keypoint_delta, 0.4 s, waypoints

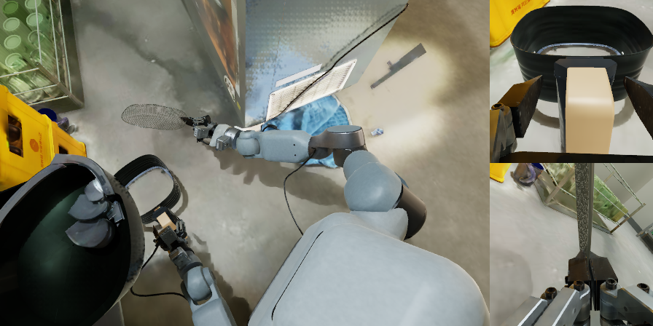R -240 1128 541, -87 20 45, 19 -70 68, 3. L -292 1146 150, -54 49 69, 79 0 62, 71. Camera 1333, 0 95 30, 100 0 0

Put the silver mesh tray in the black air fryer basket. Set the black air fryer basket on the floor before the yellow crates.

R458475473489519444474519429 L507443474508495504504495509
